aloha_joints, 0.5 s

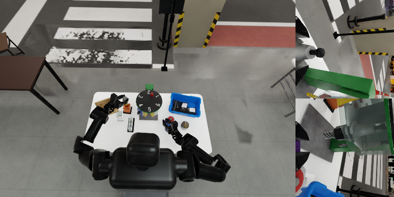R joints 7 -59 33 -121 -50 7 -17, 430 -174 175, 81 41 -42, 43 -90 -6, 20. L joints -26 41 -25 -95 38 33 -17, 618 191 240, 73 -54 -43, -59 -81 1, 48. Camera -106 -16 1473, 51 0 -86, 2 -100 1
[-0.456, 0.720, -0.428, -1.666, 0.660, 0.575, -0.292, 0.51, 0.115, -1.026, 0.580, -2.118, -0.867, 0.129, -0.303, 0.21]

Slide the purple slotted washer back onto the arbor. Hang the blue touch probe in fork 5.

[-0.456, 0.720, -0.428, -1.666, 0.660, 0.575, -0.292, 0.37, 0.119, -1.061, 0.545, -2.060, -0.900, 0.089, -0.236, 0.35]
